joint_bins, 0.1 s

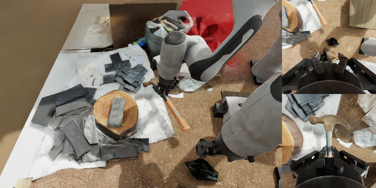R joints 34 30 -7 -113 7 143 31, 553 -33 79, 0 2 -100, -82 -57 -1, 20. L joints 6 -25 -6 -147 -3 122 44, 400 298 287, 0 0 -100, -100 -6 0, 68. Camera 589 463 806, 9 -54 -83, -99 -16 0

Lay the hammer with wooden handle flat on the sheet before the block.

131 134 127 137 130 125 141 13 128 128 128 128 128 128 128 203
